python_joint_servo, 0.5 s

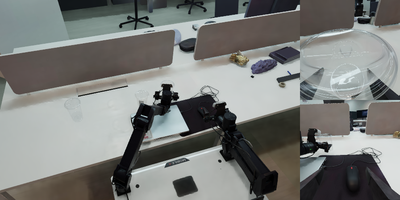R joints -2 2 0 -3 0 2, 246 -302 134, 99 -1 -12, -1 -100 -4, 88. L joints -45 148 107 28 -20 -4, 538 -137 58, 89 -39 -25, -40 -92 1, 87. Camera -462 312 1072, 67 -22 -71, -31 -95 0
right.servo_j([-0.032, 0.030, 0.002, -0.046, 0.003, 0.031])
right.gripper.move(0.088)
left.servo_j([-0.783, 2.577, 1.864, 0.484, -0.352, -0.068])
left.gripper.move(0.087)

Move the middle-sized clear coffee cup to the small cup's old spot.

left.servo_j([-0.778, 2.607, 1.929, 0.451, -0.347, -0.059])
left.gripper.move(0.068)
